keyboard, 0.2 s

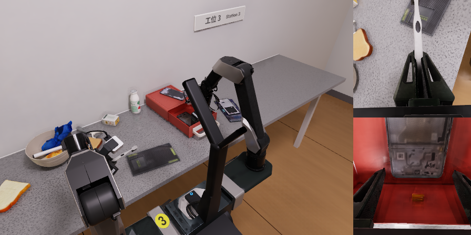R 117 761 966, -10 99 12, 77 0 64, 87. L -229 630 575, 22 66 72, 75 36 -55, 10. Camera 800, 0 60 80, 100 0 0

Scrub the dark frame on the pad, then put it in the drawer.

R> d1 r41 s1 k1 l1 z6 L> x10
